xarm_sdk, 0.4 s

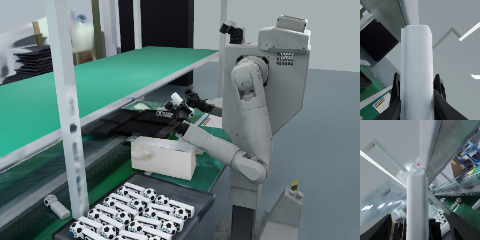R 404 -45 351, 41 83 39, 70 -1 -71, 60. L 390 16 343, 36 -87 35, -70 0 71, 29. Camera -271 1679 903, 35 -87 -34, -93 -37 0
right.set_servo_cartesian([404.3, -45.5, 351.5, -61.3, -35.8, -44.2])
right.set_gripper_position(564)
left.set_servo_cartesian([390.4, 15.7, 343.2, 63.9, -37.6, 39.0])
left.set_gripper_position(273)

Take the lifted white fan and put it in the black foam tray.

right.set_servo_cartesian([403.0, -43.2, 351.2, -61.1, -35.5, -44.0])
right.set_gripper_position(553)
left.set_servo_cartesian([393.8, 20.4, 345.0, 63.9, -38.3, 39.8])
left.set_gripper_position(0)
